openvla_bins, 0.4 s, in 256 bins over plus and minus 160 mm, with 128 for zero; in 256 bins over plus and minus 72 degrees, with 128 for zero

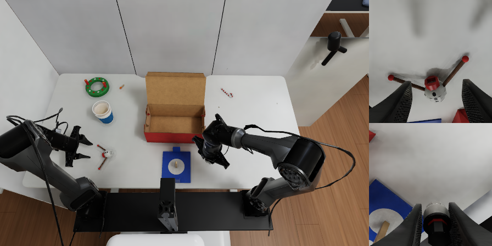R 94 140 872, -1 51 86, 72 60 -35, 25. L -403 115 927, 44 35 83, 1 -92 38, 49. Camera 933, 1 -48 -88

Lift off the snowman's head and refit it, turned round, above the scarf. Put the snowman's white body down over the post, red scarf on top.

128 128 128 128 128 128 49 149 130 135 123 139 107 127
